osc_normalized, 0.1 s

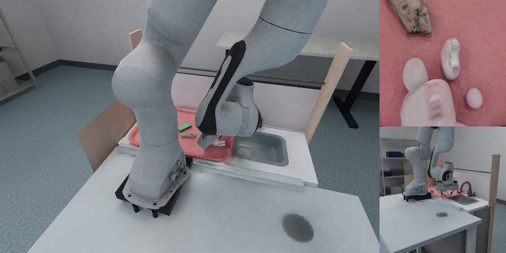R 194 -126 28, 11 26 -96, 92 -38 0, 75. Camera -404 -233 541, 76 26 -60, 32 -95 0

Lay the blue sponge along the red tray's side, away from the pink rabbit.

[-0.001, 0.000, -0.003, 0.000, 0.000, 0.000, -0.93]
